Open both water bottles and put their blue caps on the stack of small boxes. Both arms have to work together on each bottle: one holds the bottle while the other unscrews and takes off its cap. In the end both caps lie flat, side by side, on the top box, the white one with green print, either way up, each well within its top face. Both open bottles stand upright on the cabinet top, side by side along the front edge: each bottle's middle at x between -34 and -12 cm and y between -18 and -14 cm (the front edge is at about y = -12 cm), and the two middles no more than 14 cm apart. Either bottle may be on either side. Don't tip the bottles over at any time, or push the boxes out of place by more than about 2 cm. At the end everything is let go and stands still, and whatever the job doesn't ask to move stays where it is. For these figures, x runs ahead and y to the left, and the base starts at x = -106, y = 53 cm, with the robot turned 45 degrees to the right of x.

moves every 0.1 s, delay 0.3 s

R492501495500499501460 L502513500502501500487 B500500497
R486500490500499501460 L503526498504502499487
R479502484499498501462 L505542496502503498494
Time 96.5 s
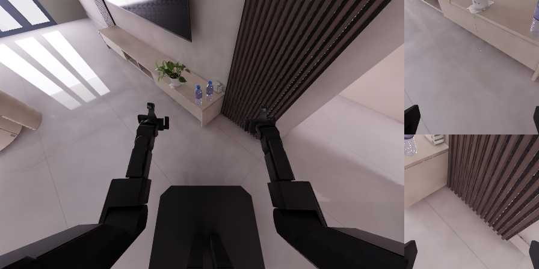C560 R571627348511553584599483498100e576605229 L432624351490551586599516502099e428605233

R472502481499497502483 L507550493501503498500
R471501482499497502500 L508553491500503497500
R480499489 L506540491498502498500
R480498489501498501500 L505539492498502498500
R479499486500498501500 L507538495503503497500
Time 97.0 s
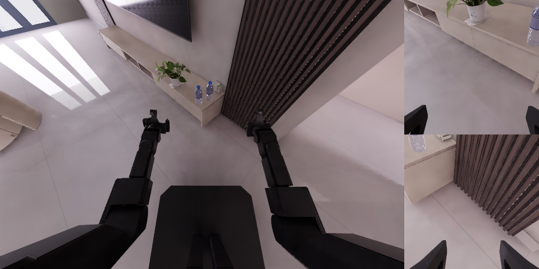C560 R564628341507555583599486501047e573606225 L434635353495538592599515500086e428605232

R472501481499497501500 L508549494501503497500
R479501487 L506536496498501497500
R480499489500498501500 L506532499500502497500
R480499487500498501500 L507532501505503497500
R472500482500497502500 L506546498501503497500
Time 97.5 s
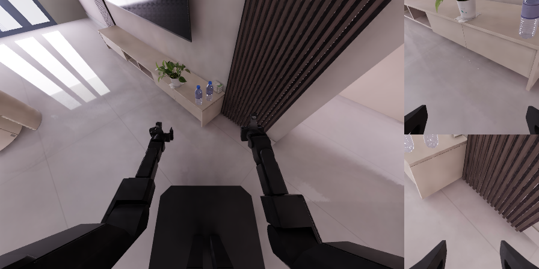C560 R554629336504556583599487504047e569607220 L436653350499536593599513496086e429605235

R479501486 L505538494498502497500
R481500488500498501500 L505538494498502498500
R480498487500498501500 L507537496502503497500
R472500482499497502500 L508532498500503497500
R480500487 L505536495497502499500
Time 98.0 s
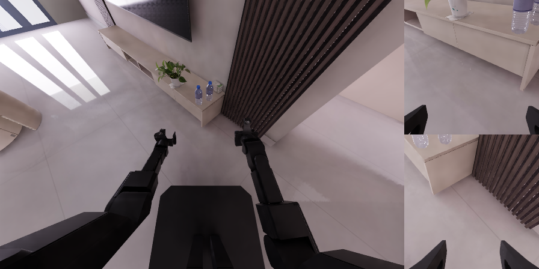C560 R547629330501557582599488506047e565607215 L438664350506524597599509492086e430603245

R490498494 L503527493e505482549
R488499495503499501500 L504524492500502498500e504488541
R489507492e503507498 L502520496497502499500
R490506493e505509499 L498516497
R495501498 L499517495
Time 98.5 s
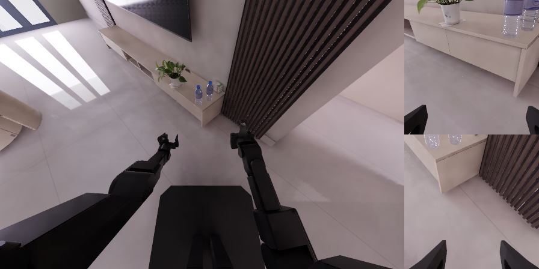C560 R540627326499557582599490509047e563608212 L441673350511520597599506488086e431599260

R502500500 L499517494
L499516495
R492501494 L502512495500501499500
R492500494 L502512495
R493501495e505510500 L501514495
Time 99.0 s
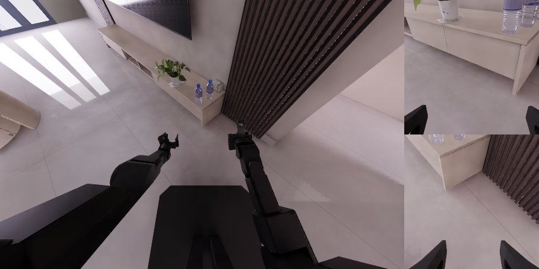C560 R540631322497559581599492510047e566613210 L444678349511519598599506488086e435601263

R497501498e506510503 L500515495
R497500500 L500514495
L499513497
R491500494500498501500 L502509497502502499500
R492499495 L502509496502502499500
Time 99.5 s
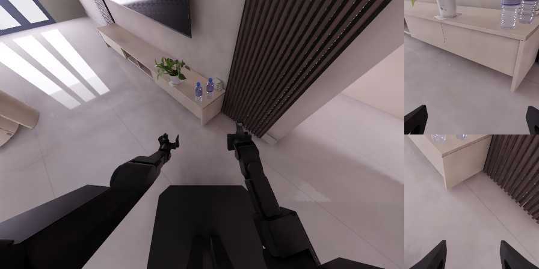C560 R537626322497559581599491510047e566611212 L444677351512519597599505487086e434600265

R494500497 L499512496
R498502498 L499513496
R498501498 L499513497
R498500499 L499513497
R497500499 L500510498
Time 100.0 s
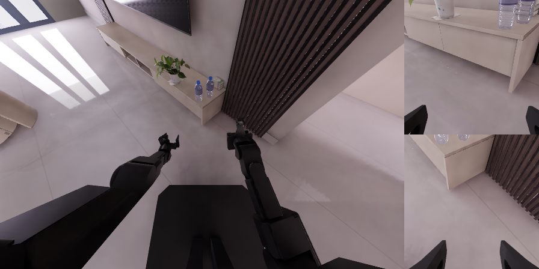C559 R537620326496559581599492511047e568609216 L446674354513517598599504486086e436598268

R488502492e500508500 L505510491502503499500e501508502
R489501493e501509501 L503514491
R491500496 L501512496
R502502499 L499513498
R494502493499499501500 L504512492502502498500
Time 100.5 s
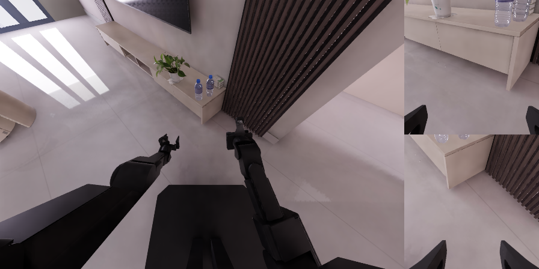C560 R534618324495558581599492512047e568610217 L448675353516515598599504484086e436599269

R494502493 L504512493502502498500
R495501496 L502515493
R499503497 L500515497
R489503492 L504511492502503499500
R489502493e499511502 L505512492502503499500
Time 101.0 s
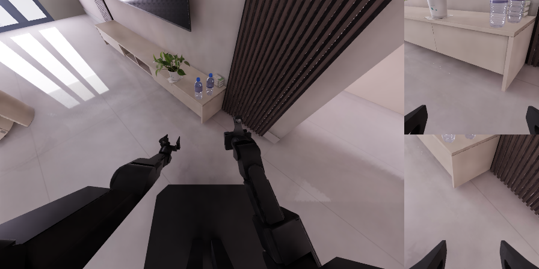C561 R536615320494559581599493513047e570611214 L452676348517513598598502482086e438600265

R490504494498499503500e501511503 L501515494
R497502498 L499514498
R503501500 L499514497e501506504
R503500501 L500509499e501505504
R493500495500499500500 L507508488500502500500
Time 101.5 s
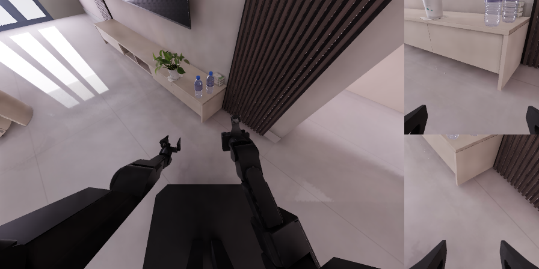C560 R528612317493560579599494513047e565611214 L448676345520511597598501480086e434600262

R484499489 L513507477502503498500
R477499483499498501500 L517508464503505497500
R481502486498498503500e497500495 L510511474499503499500
R483502487498499503500e499500497 L511498480501503500500
R481501485498498501500 L514490480502504500500
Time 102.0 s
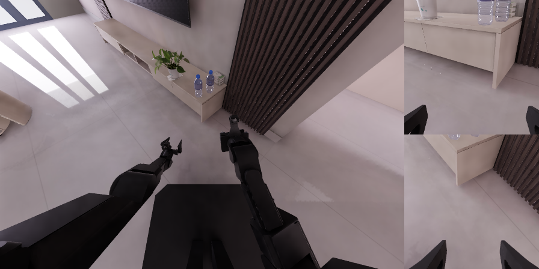C560 R528606318492559580598492515047e568607217 L455673342523509597597501476086e437599259

R479501483498497501500 L516484471505505499500
R485503486497499502500 L507494476502503500500
R483501487498499502500 L505492479502503500500
R480500485e495500497 L507488480502504501500
R475503480497498503500e494500496 L511485473502504501500
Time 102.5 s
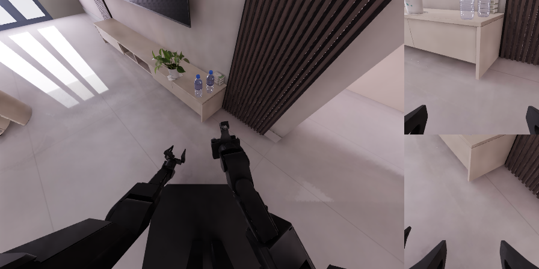C560 R518607311488561578598495519047e565606213 L463674325530510595595499470086e437604237

R481504486497497501500 L507495474e501501468
R486505487497499501500 L508494475501503500500
R480503485497499502500 L507490478502502499500
R474504480496498502500e490500496 L512487473502504500500
R482505486497499501500e498501502 L509495476
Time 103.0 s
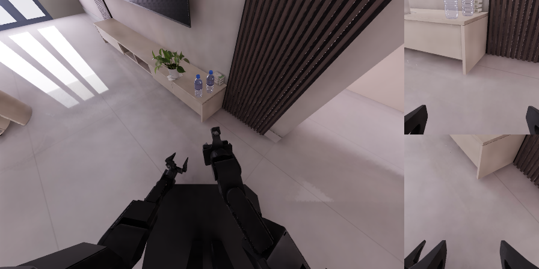C560 R511606305486561578598496521047e562606212 L467671313535510593594500465086e437605222

R482505488498497500500 L511495474500503500500
R482506486498498500500 L512492473501504500500
R478506484497498501500 L514488472501504500500
R481507485496499501500e494501501 L509496475
R490504492e502502508 L506496480500502500500
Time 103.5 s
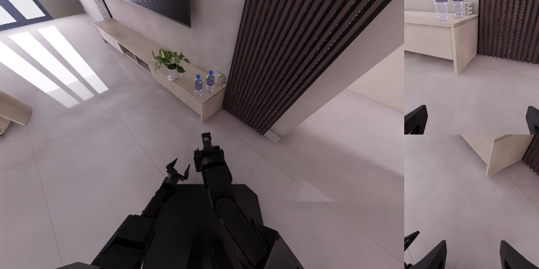C560 R502606299482562577597498524047e559606210 L474667302540508591591500460086e437604210

R496503499 L506494485501503500500
R503503502 L506493487501503500500
R503504501 L504497485
R502504501e509502512 L502499486
R502504501e510502514 L501499490500501501500
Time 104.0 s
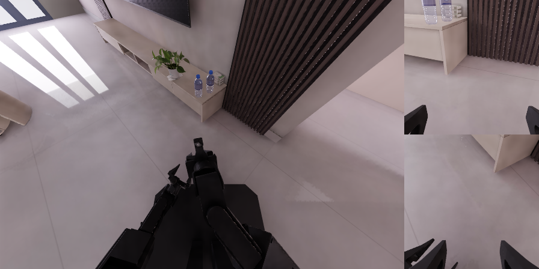C560 R496607295480564575597501524047e558606211 L478664292544508590590499456086e437602202

R500502502 L502498492
R499503499 L502498493501502501500
R500503498 L502498491
R500502499 L501499491
Re507502511 L499500493
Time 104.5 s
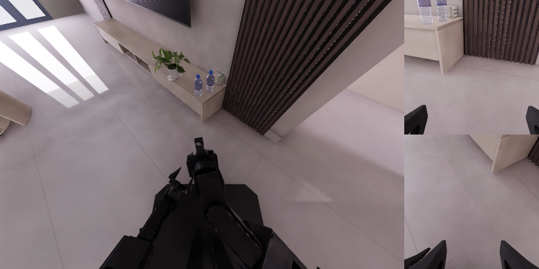C560 R497607296481564575597500524047e560607214 L480664288545508589589500455086e437601198

Re507501510 L498500496
R500500502 L498500499
hold
L498500499
L498500499
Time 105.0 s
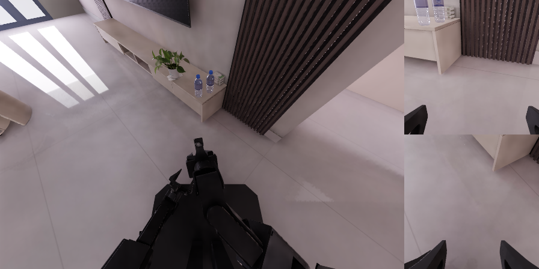C560 R497608295481564574597500524047e561607216 L481663286546508589589500454086e437600197

L498501499
L498502498
L499502499
L500502499
B504502499
B509503498
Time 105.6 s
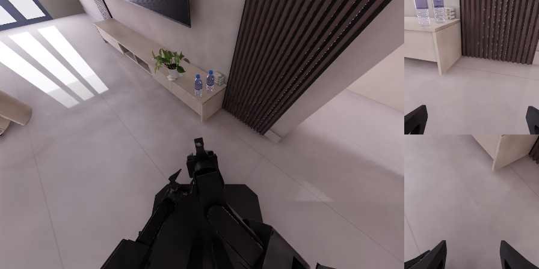C560 R497608295481564574597500524047e561607216 L481663286546508588589500454086e436600197

B514505497
B517506496
B519507496
B519508496
B519508496
B519508496
B519508495
